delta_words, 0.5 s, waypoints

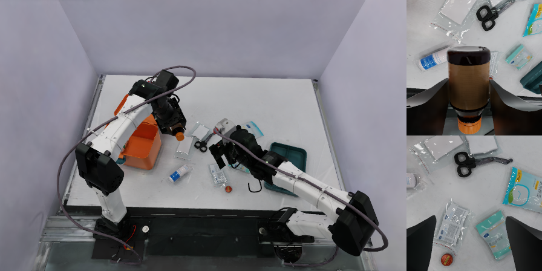R 79 814 427, -47 57 67, 77 -10 62, 81. L -97 771 490, 18 95 26, 88 -27 38, 45. Camera 978, 0 86 51, 100 0 0

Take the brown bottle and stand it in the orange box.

R right 53 down 73 away 10 tipnear 17 ccw 19 tipright 19 open 1 L left 157 down 7 away 10 tipaway 17 cw 26 tipleft 14 close 14
